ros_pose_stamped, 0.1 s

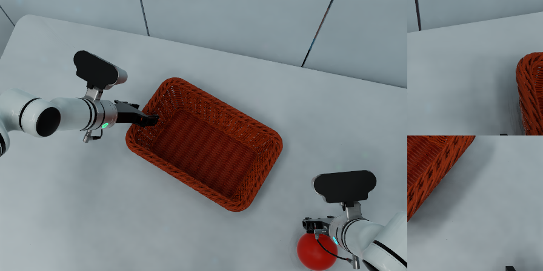R 325 -216 79, 24 8 -97, 27 -96 -1, 40. L 487 198 81, 42 -32 -85, -35 -92 17, 51. Camera 160 -5 951, 33 7 -94, 20 -98 0
right_pose: {position: {x: 0.3248, y: -0.2162, z: 0.0794}, orientation: {x: -0.983, y: -0.132, z: -0.126, w: 0.024}}
right_gripper: {position: 0.0396}
left_pose: {position: {x: 0.4867, y: 0.1982, z: 0.0812}, orientation: {x: 0.950, y: -0.152, z: 0.240, w: 0.127}}
left_gripper: {position: 0.0506}

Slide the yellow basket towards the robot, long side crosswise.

right_pose: {position: {x: 0.3251, y: -0.2152, z: 0.0750}, orientation: {x: -0.983, y: -0.133, z: -0.125, w: 0.023}}
right_gripper: {position: 0.0400}
left_pose: {position: {x: 0.4894, y: 0.1960, z: 0.0778}, orientation: {x: 0.950, y: -0.153, z: 0.242, w: 0.128}}
left_gripper: {position: 0.0498}
